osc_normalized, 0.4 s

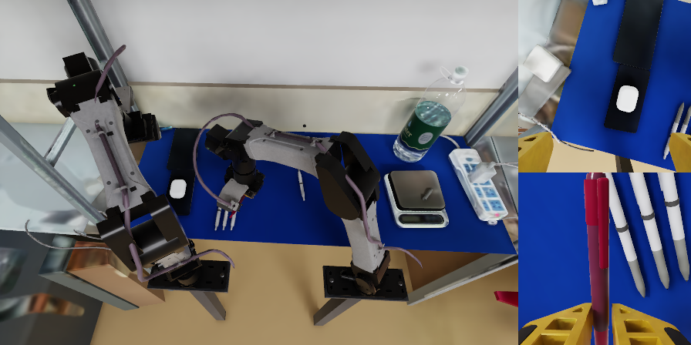R 216 95 82, 1 2 -100, 42 91 2, 11. L 241 353 278, 39 10 -91, 26 -97 0, 76. Camera -198 32 828, 54 3 -84, 5 -100 -1

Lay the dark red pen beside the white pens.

[-0.005, 0.021, -0.146, -0.001, 0.004, 0.183, 0.89, 0.000, 0.000, 0.000, 0.000, 0.000, 0.000, -0.64]
